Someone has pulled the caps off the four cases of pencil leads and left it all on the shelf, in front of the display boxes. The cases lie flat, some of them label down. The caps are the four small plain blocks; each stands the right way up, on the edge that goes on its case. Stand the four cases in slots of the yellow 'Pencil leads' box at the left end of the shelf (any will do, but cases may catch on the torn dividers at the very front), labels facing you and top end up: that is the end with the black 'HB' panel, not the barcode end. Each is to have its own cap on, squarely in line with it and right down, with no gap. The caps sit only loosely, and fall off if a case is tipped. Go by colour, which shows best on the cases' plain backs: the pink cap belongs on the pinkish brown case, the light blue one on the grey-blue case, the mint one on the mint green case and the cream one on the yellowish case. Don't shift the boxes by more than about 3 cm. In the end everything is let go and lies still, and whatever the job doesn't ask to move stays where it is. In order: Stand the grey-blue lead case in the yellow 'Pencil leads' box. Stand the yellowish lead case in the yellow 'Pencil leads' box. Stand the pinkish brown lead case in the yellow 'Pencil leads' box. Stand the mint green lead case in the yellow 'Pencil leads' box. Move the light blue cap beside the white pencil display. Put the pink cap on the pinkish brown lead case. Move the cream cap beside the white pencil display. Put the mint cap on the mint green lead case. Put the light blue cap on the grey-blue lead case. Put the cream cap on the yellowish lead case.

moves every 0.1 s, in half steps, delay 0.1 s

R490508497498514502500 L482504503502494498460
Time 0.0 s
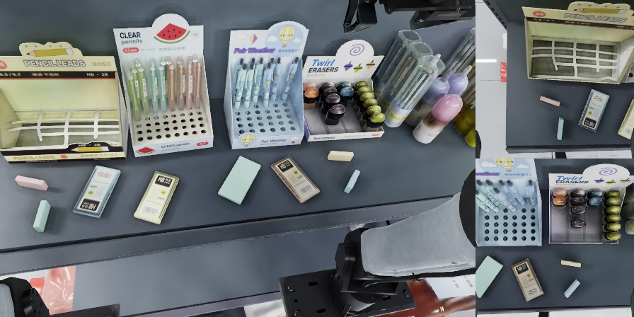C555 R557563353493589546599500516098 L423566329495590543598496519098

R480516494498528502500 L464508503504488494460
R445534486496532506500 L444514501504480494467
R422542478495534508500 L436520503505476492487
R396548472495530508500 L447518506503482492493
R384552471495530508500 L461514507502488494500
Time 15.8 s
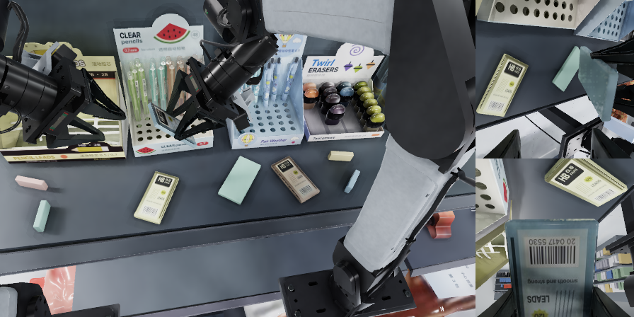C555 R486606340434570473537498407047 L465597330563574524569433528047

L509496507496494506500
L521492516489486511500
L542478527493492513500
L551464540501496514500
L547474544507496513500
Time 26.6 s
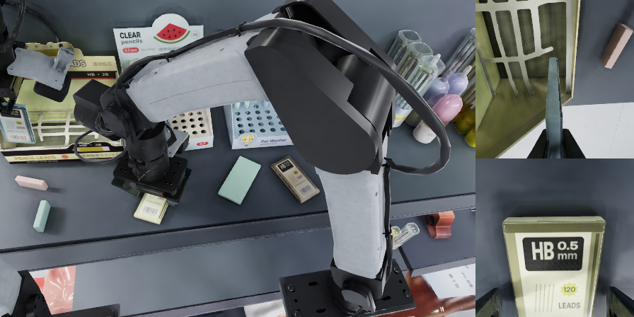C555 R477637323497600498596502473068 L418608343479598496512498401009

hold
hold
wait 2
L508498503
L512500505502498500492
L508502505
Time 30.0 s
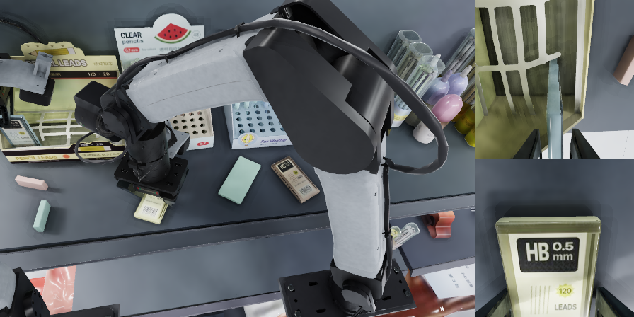C555 R478638323498600498596501473050 L414616344498600499513499401021

R502476500500498498490 L498500500498500502508
R508456497498496496491 L498498500498500502512
R496412504502480504491 L500492498500500500509
R481376513505462516490 L502488498
R488368523515428537490 L512468497498492496500
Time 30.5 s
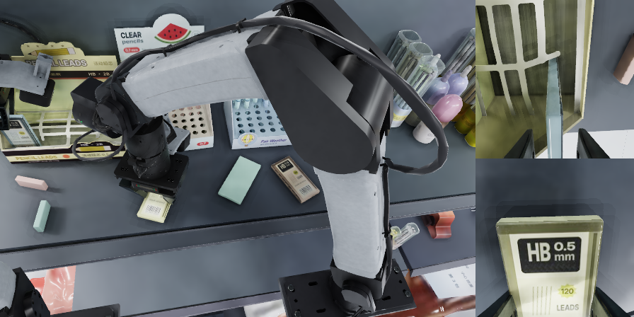C555 R478634323502600496597498477047 L414617344498600498513498401029

R504376528524400554490 L520450496499484492500
R527404532533384561490 L552436500498462480500
R529430536541378564490 L582434503495442467500
R515442537553376566490 L626446500484424455500
R503440538565376569490 L659458499474412444500
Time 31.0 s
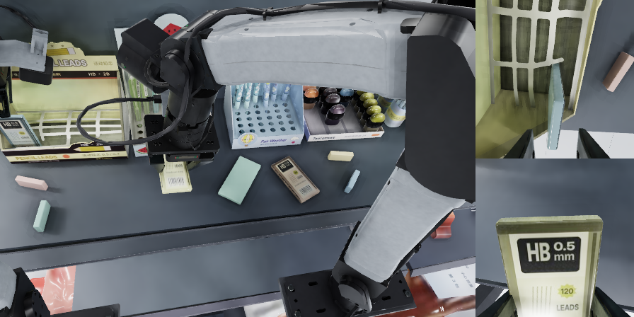C555 R487617327476597501592523531047 L419608345505600498530497405029

R498432544577384570490 L677466494463406439516
R498424548585392571490 L681464491455400438516
R498426548585408565490 L675460494451404442509
R500428546586420559490 L673458496446408445500
R497434540576436550490 L657460499446422451500
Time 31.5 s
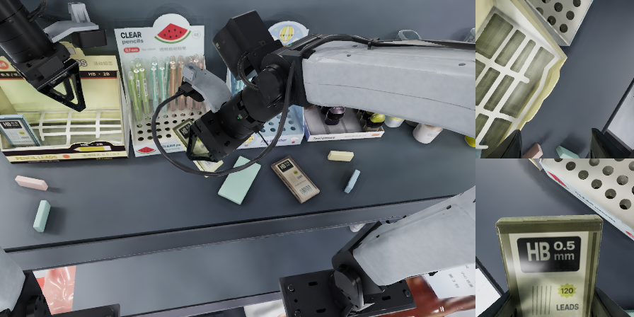C555 R497613334444582509551526582047 L449604346538592489567465435045

R497438536567450544490 L643464499447432456500
R492444529553462534490 L616468499455446464500
R490450523542472527490 L596470498462458471500
R485454513532480523490 L572476498474470478500
R483458507524484520490 L554482498481480482500
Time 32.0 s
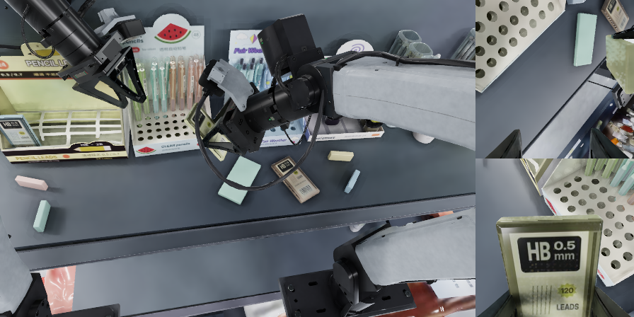C555 R501611340430570515530510595047 L471601346559579483574439472045

R484460505521488518490 L536486501489488487500
R484462505519490516490 L524490502493492489500
R486462505517492515490 L518492501497494492500
R486464505515492515490 L518494501496496494500
R488468505513494513490 L516494501498498494500
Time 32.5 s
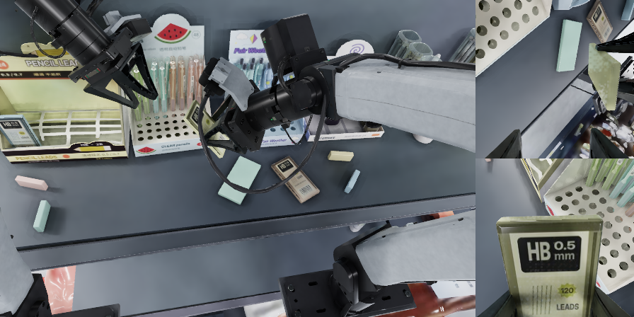C555 R500609340427567516527506596047 L475599346563576482573435481045

R492480503509496509490 L516494499498500494500
R496490502504498504490 L514494501498500494500
L508496501
L504498500
hold
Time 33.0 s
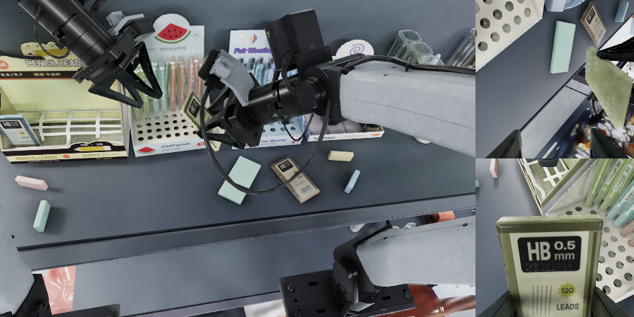C555 R499606340423562517524503597047 L476599346565574482572433482045

hold
hold
L512490497497494508500
L525482494493486513500
L545466490499488516500
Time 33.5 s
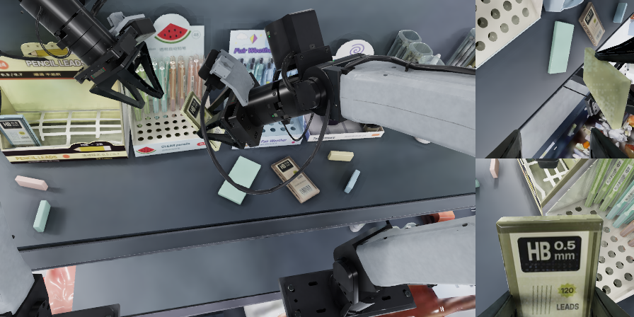C555 R499606340423562517524503597047 L478599345565574481572432485045

L555450490509492517500
L553452492517496513500
L544460498521496512500
L530486500517496509500
L520510502511496507500
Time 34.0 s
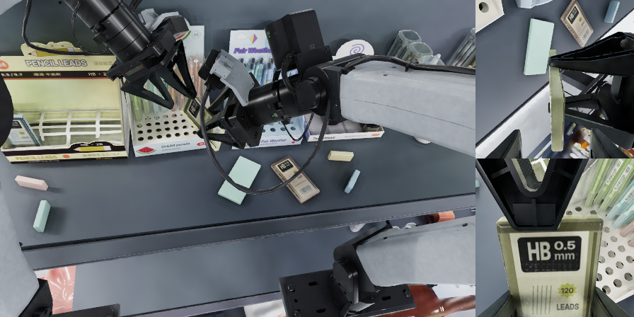C555 R499606340423562517524503597047 L491594342561577482576436485045

L510522499507498507495
L506522498509498507495
L502508502511500507500
L496498506512500505500
L491488507514500505500
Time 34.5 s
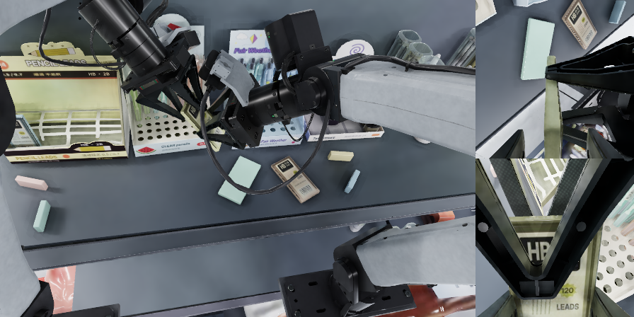C555 R499606340423562517524503597047 L494599341560577481577437486041

L489488507512498505500
L490488505512498505500
L490488505512498505500
L492490503510500503500
L494494502506500502500
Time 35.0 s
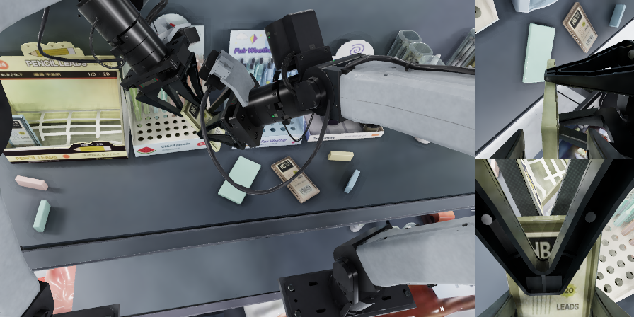C555 R499606340423562517524503597047 L494598341560579484577438484041

L496502500
L498504500
hold
hold
hold
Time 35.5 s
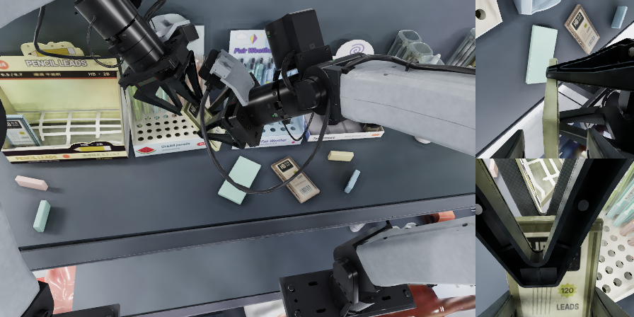C555 R499606340424562517524503597047 L494598341559580485578440483041

L498502502500500500477
L494502504500500500477
L494502504500500500470
L494502504500500500481
L498500502500500498492
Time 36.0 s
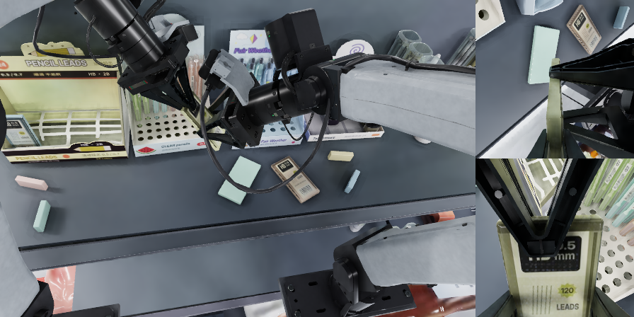C555 R499606341424562517524503597047 L493598342558580486578440483009

L498502502500498498492
L498502502498500498492
R498502500500500500522
R498502500500500500522
R500502500500500500515
hold
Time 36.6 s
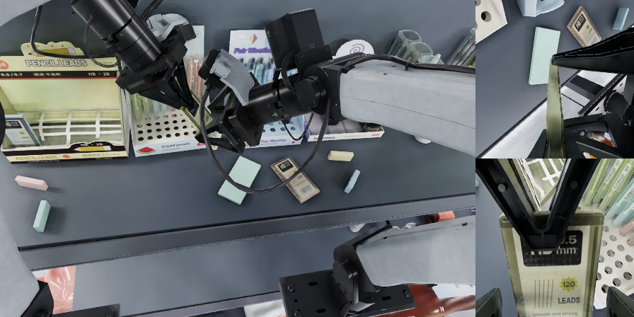C555 R499606341424562517524503597068 L492598342559580486578440483009

L504500496
L504500496
L504500496
L504500498
R523498492498502494500 L478498500504508504492
R545494486495504490500 L452494504509514507492
R576502484482516474500 L407494505526540524492
R594506483473524464500 L369496505541564541492
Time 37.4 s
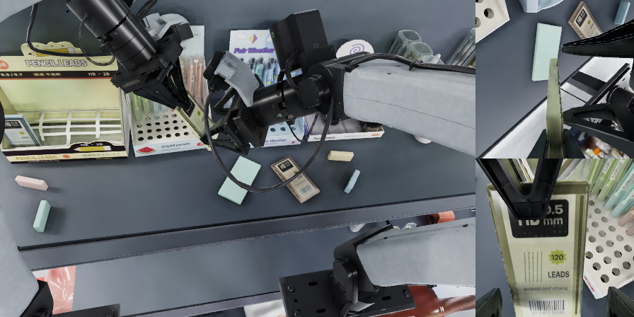C555 R502606340426565518527505596068 L489597342557581485578441478009

R602522482462532453500 L358498495546584554492
R609540473452538446500 L357500486543594562492
R611554467449544442500 L357498480537600565492
R613560465447548440500 L355488480535604565492
R611556465451550440500 L357476482529604565492
